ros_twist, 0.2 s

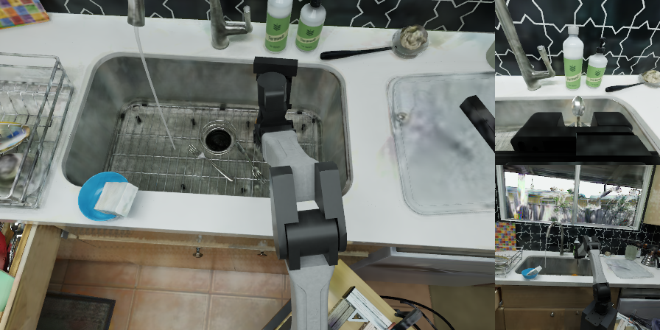R 416 485 296, 76 59 -29, 62 -78 5, 12. Camera -5 151 996, 28 29 -91, 73 -69 0

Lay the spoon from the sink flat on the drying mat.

twist: {linear: {x: 0.106, y: -0.076, z: 0.083}, angular: {x: 0.23, y: -0.25, z: -1.00}}
gripper: {position: 0.000}
